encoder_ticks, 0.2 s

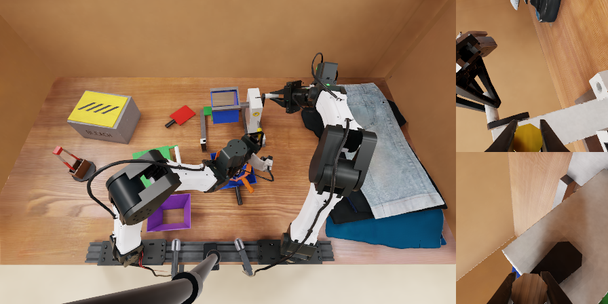R joints -11 117 93 -32 -52 70, 502 -216 182, 50 70 -50, -65 -7 -76, 18. L joints -55 117 57 46 -14 97, 360 -162 137, 76 -61 -21, -5 27 -96, 16. Camera -48 -50 805, 46 0 -89, 0 -100 0
1923,3378,3104,1684,1454,2849,18,1421,3374,2695,2572,1892,3151,16

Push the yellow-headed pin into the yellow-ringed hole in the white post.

1923,3378,3104,1684,1454,2849,14,1422,3372,2700,2569,1894,3151,0
